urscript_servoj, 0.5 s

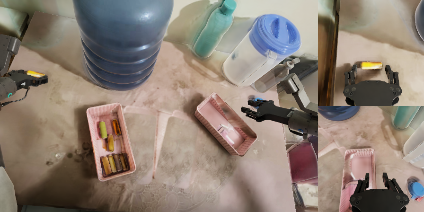R joints 8 33 -1 -115 -9 59 65, 439 -185 135, 49 51 -71, 73 -68 1, 34. L joints 0 40 -23 -76 -9 40 -42, 476 547 24, 71 -5 -71, -7 -100 0, 72. Camera 118 219 706, 42 -15 -89, 8 -98 21
servoj([0.1383, 0.5786, -0.0242, -2.0078, -0.1564, 1.0325, 1.1343]) # right
rq_move(135) # right
servoj([-0.0079, 0.6941, -0.3934, -1.3181, -0.1533, 0.6939, -0.7289]) # left
rq_move(2) # left

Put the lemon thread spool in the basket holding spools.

rq_move(131) # right
servoj([-0.0409, 0.6840, -0.3684, -1.2799, -0.1453, 0.6758, -0.7123]) # left
rq_move(185) # left
